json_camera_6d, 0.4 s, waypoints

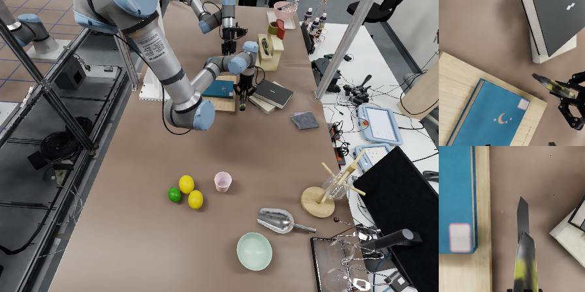R 140 -281 1335, -4 66 75, 100 8 -1, 27. L 55 -515 1351, 1 95 31, 42 28 -86, 62. Camera 997, 3 -57 -82
{"right": {"position": [0.140, -0.281, 1.335], "rotation": [0.070, -0.749, 0.659, 0.997, 0.082, -0.012], "gripper": 0.027}, "left": {"position": [0.055, -0.515, 1.351], "rotation": [0.906, -0.136, 0.401, 0.423, 0.275, -0.863], "gripper": 0.062}}

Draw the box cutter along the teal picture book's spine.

{"right": {"position": [0.142, -0.279, 1.337], "rotation": [0.066, -0.749, 0.659, 0.997, 0.076, -0.013], "gripper": 0.000}, "left": {"position": [0.055, -0.515, 1.352], "rotation": [0.903, -0.137, 0.407, 0.430, 0.272, -0.861], "gripper": 0.062}}
